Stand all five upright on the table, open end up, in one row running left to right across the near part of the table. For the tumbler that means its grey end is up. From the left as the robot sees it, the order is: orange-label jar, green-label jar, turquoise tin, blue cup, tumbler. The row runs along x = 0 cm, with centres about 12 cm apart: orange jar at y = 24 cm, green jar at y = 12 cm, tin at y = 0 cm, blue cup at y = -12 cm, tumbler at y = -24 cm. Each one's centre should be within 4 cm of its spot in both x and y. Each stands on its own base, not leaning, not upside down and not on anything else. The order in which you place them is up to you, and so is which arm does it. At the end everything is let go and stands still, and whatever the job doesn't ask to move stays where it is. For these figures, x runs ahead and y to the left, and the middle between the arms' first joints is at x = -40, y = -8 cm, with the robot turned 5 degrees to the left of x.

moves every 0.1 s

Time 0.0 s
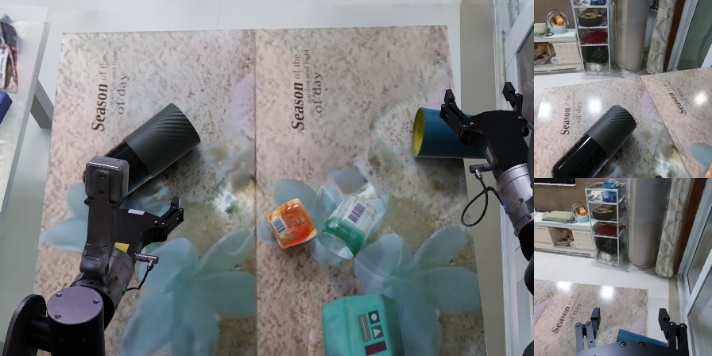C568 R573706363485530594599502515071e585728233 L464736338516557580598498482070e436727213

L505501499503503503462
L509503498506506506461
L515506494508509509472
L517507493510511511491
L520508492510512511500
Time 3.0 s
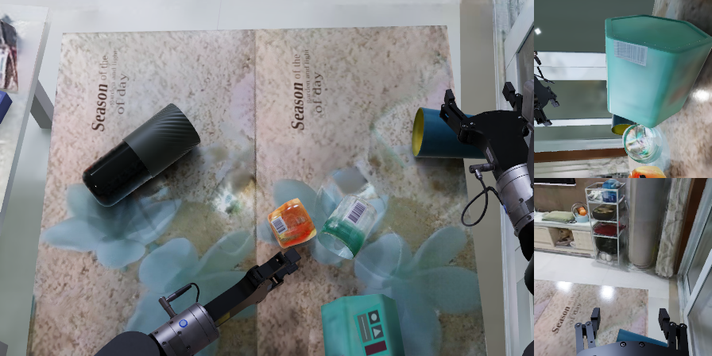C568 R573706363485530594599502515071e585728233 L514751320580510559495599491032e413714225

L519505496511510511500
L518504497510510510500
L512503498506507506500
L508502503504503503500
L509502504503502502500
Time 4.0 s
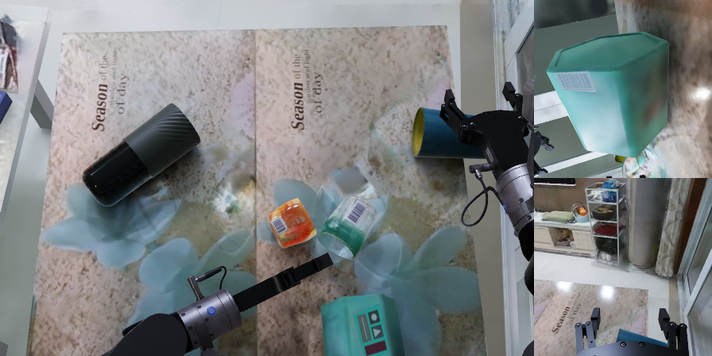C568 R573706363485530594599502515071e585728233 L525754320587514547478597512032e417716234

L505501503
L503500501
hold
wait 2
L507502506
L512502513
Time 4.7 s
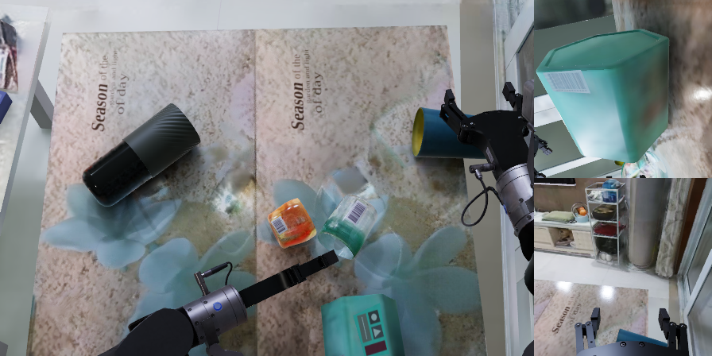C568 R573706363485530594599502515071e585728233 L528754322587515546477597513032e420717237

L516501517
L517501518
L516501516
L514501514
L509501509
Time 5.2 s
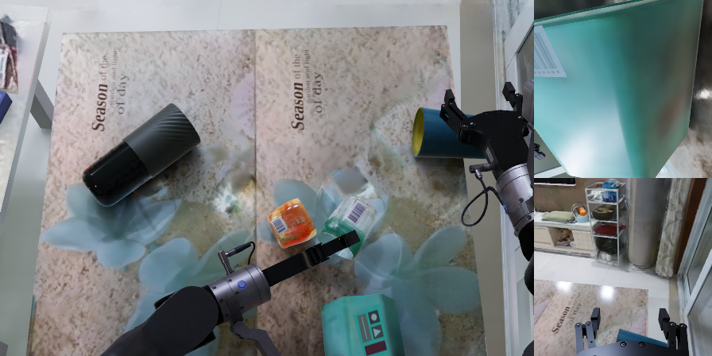C568 R573706363485530594599502515071e585728233 L535755329587514546477597513032e427719243

L505501505
L502501502500499500468
L501501501500499500468
L500500500500500500479
hold
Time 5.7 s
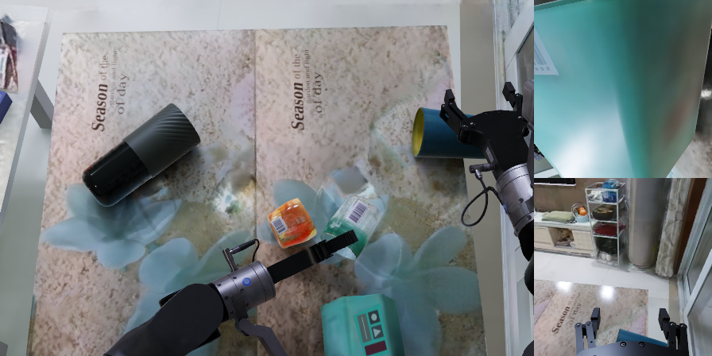C568 R573706363485530594599502515071e585728233 L537755330587514547477597513004e428719243

hold
hold
L499495500
L500489500
L500480500
L500476500
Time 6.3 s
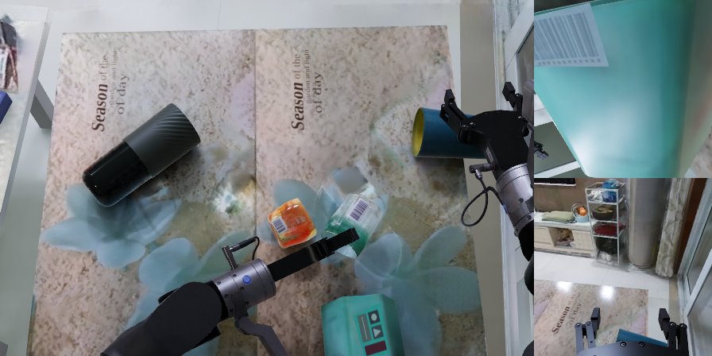C568 R573706363485530594599502515071e585728233 L537750330587515547477597512004e427719243

L500484501
L500493500
hold
hold
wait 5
L493487501497501501497
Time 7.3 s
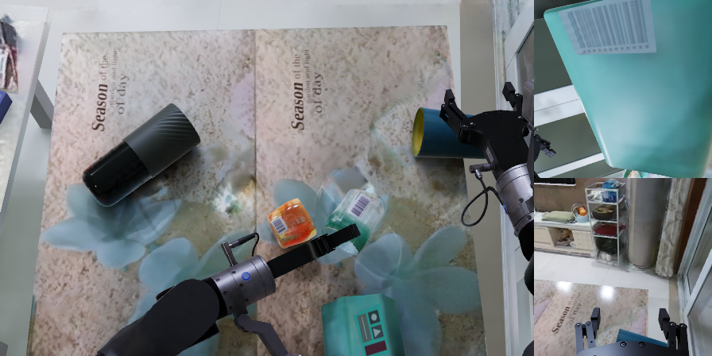C568 R573706363485530594599502515071e585728233 L536747330587514547477597513004e426718243

L487474501494501503497
L477463503491501505497
L471461501488501507497
L468469502487500508497
L470479501486500509497
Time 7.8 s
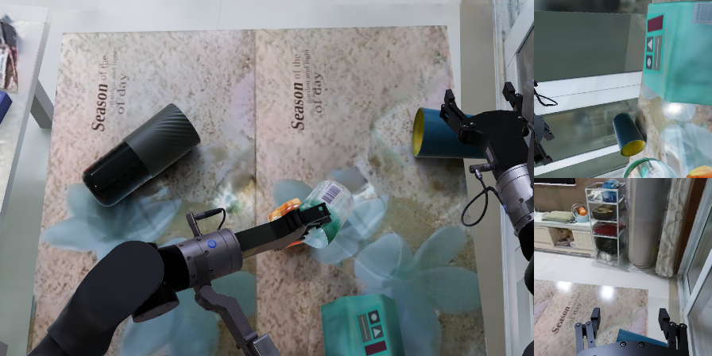C568 R573706363485530594599502515071e585728233 L524734330585536539465593489004e415709245

L472489500485500509497
L472490502486499509497
L474494501485498509497
L475494501485497509497
L476496501485497509497
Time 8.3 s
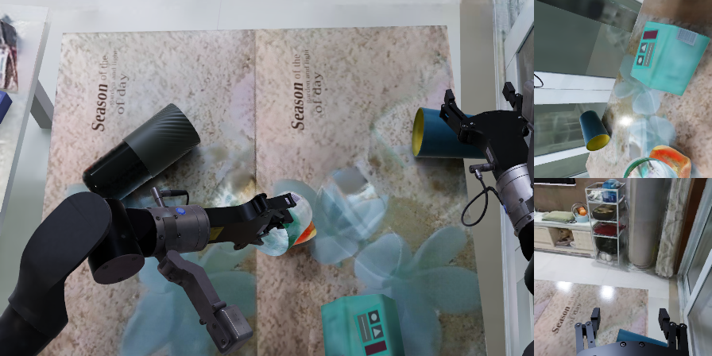C568 R573706363485530594599502515071e585728233 L511732329576560526451579463004e410701251

L475497502485497509497
L476499503485496509497
L477500502485496508497
L479502500484496508497
L479504500484496508497e499479519
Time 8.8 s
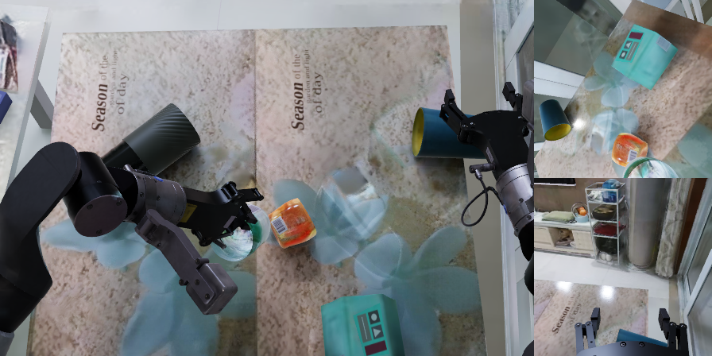C568 R573706363485530594599502515071e585728233 L499732328563577510442555440004e411695258

L480505500484497508497e499476520
L476508501484496510497
L479510501484496509497
L482512500484496508497
L479515500484496509497
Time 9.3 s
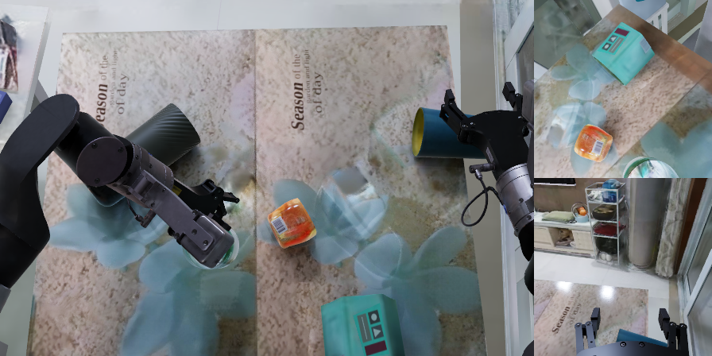C568 R573706363485530594599502515071e585728233 L489738326551585489440526424004e412683267

L477517500484496509497
L479520501486496509497
L483521502489497508497e513475519
L489516501492498505497
L492513502497499503497
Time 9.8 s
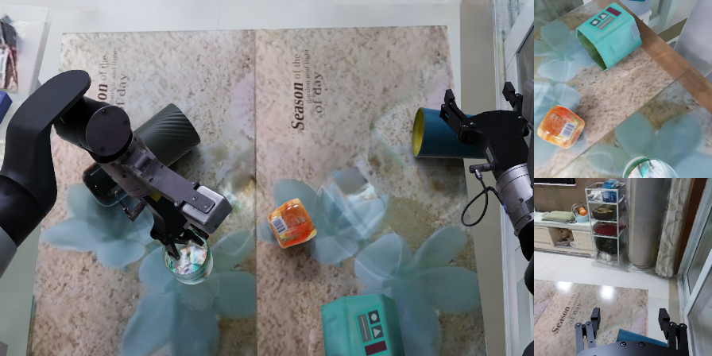C568 R573706363485530594599502515071e585728233 L482746325542587474442503418004e416671275

L497512501498500502497
L499512501e506491507
L499511500e506488507
L496507502
L498506502
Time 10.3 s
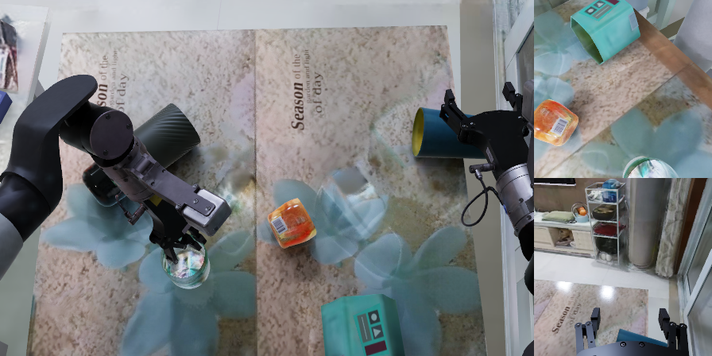C568 R573706363485530594599502515071e585728233 L480751325541587472442501418004e418669277

L500506502
L500508501e505492505
L500508501e506489506
L498504502500500502529
L499501502500499501529
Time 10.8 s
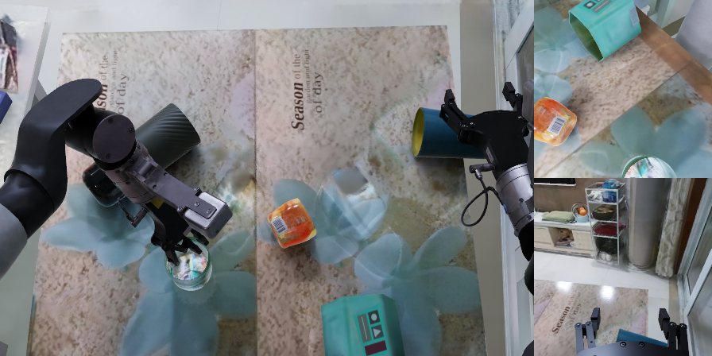C568 R573706363485530594599502515071e585728233 L480754325541587472442501418009e420667279

L500500502500499500522
L500500501500500500506
hold
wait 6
L496486502
L493472504
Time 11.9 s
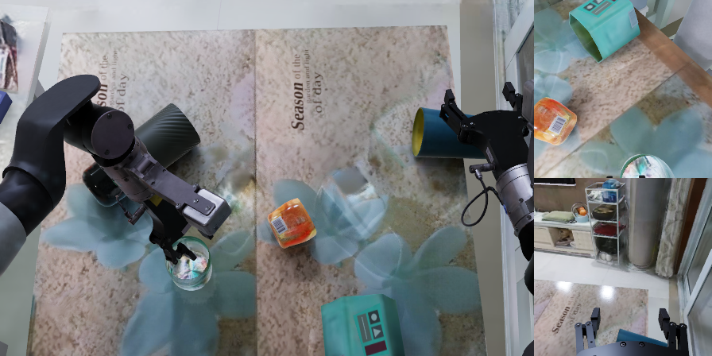C568 R573706363485530594599502515071e585728233 L480751326540587471442500419031e420665279

L508469506503505497500
L524474503504510494500
L536487499504513492500e516489512
L538497498505514492500e520491514
L525503498504511496500
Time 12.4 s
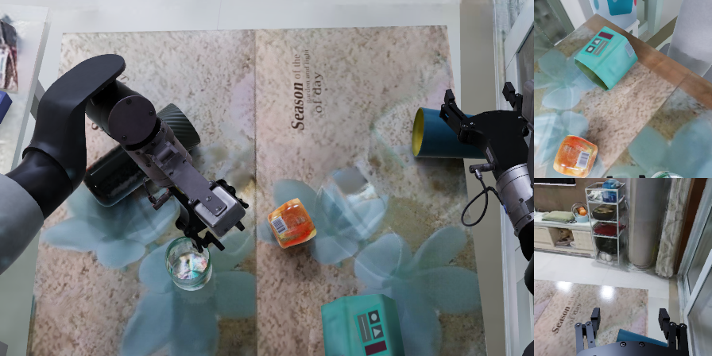C568 R573706363485530594599502515071e585728233 L492743326544584469429512431031e425661282

L527503498503510496500
L533504498504511494500
L530503497503510494500
L529503497503510494500e521498510
L533503498504511493500e526498511
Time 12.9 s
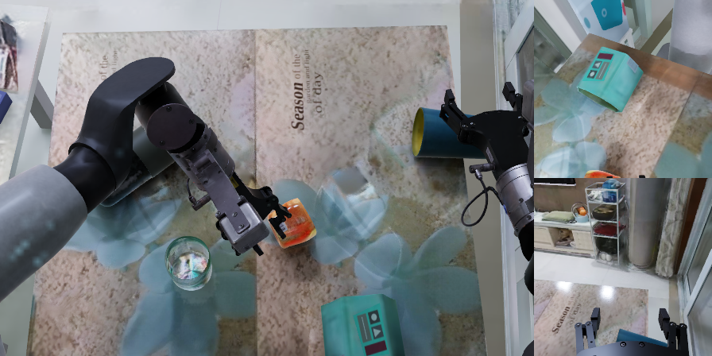C568 R573706363485530594599502515071e585728233 L507744324547581465419524447031e434662286

L527503498503510496500
L527503498503510495500
L533504497504512494500
L530503497503510494500
L530503497503510494500
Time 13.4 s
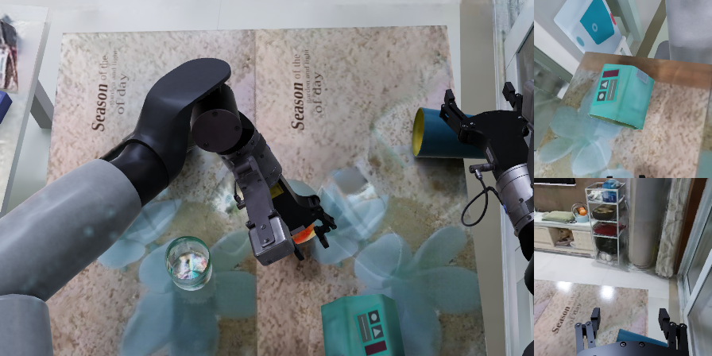C568 R573706363485530594599502515071e585728233 L521745322547579460413534465031e447665289

L533503498504511494500e532507505
L530502497503509494500e529505504
L528503497503509495500
L527504498503510495500
L529503496502510495500
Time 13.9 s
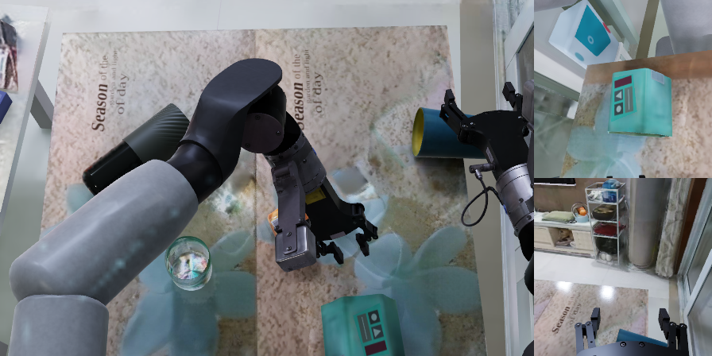C568 R573706363485530594599502515071e585728233 L536746321547576456412545484031e460669290

L518502499501505497500
L513504496501503498500
L511504493501502498500
L512504492500502498500
L509503493500502498500
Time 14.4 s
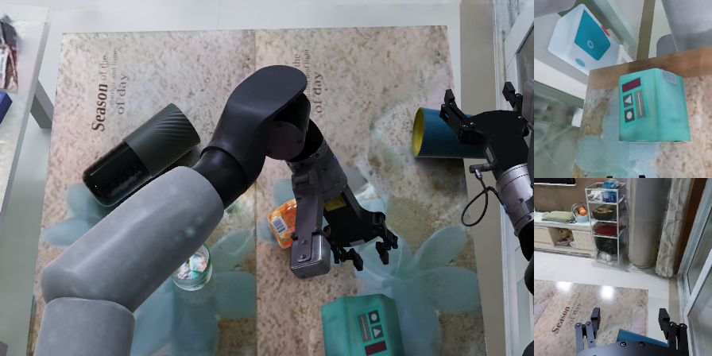C568 R573706363485530594599502515071e585728233 L542748318547576455413548489031e466671290

L508503494500502498500
L507502494500502499500
L508502495500502499500
L507502496
L506502496500501499500e499507499
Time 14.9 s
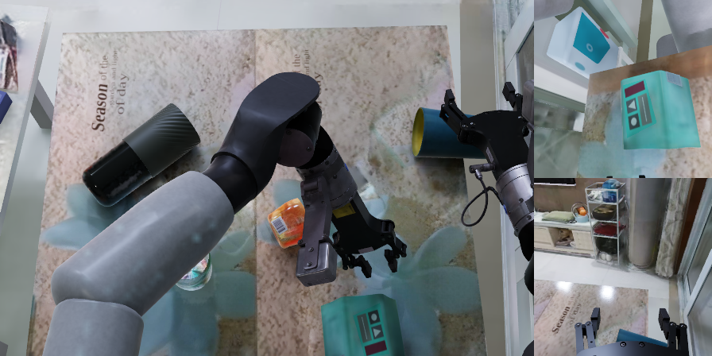C568 R573706363485530594599502515071e585728233 L545749316547575454413549493031e468672289

L504501497e498506499
L503499498
hold
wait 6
L503504493
L506507486
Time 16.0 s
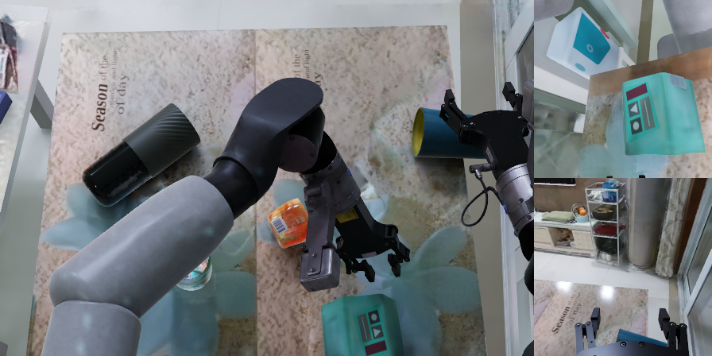C568 R573706363485530594599502515071e585728233 L546750314547575454414550492031e467674289

L508509480
L508510479
L507509481
L506508483e491512497
L504506489e492513497
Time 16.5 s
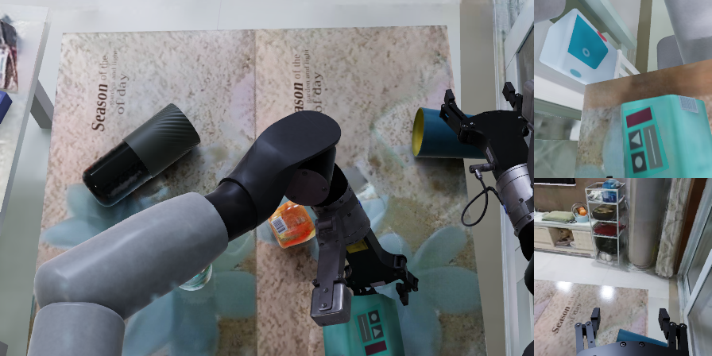C568 R573706363485530594599502515071e585728233 L549755306546576454413549493031e463676289

L504502492
L502500497500500499468
L501500499500500499468
L500500500500500500480
hold
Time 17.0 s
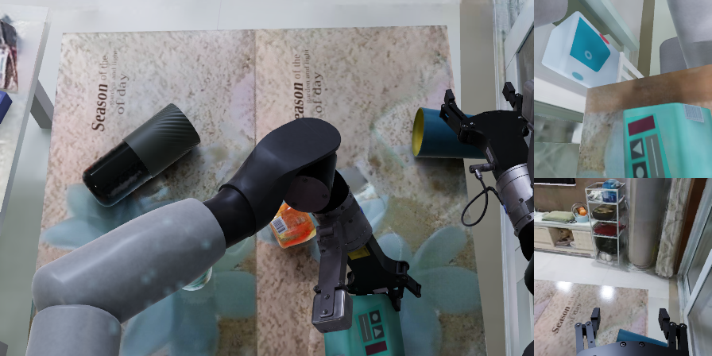C568 R573706363485530594599502515071e585728233 L550755304547575453414550493003e461677289

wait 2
L500494501
L500488501
L500481501
L500478500
L501485501
